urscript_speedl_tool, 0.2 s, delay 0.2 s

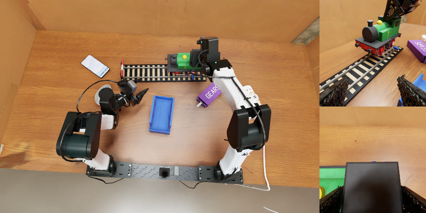R 194 739 494, -3 72 70, 100 3 1, 62. L -78 765 351, 75 14 65, 65 1 -76, 56. Camera 901, 1 95 31, 100 -1 0

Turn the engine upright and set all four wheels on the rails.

speedl(in_tool([0.005, 0.003, -0.001, 0.02, 0.00, -0.01]), a=5) # right
rq_move(133) # right
speedl(in_tool([0.000, 0.000, 0.000, 0.00, 0.00, 0.00]), a=5) # left
rq_move(103) # left
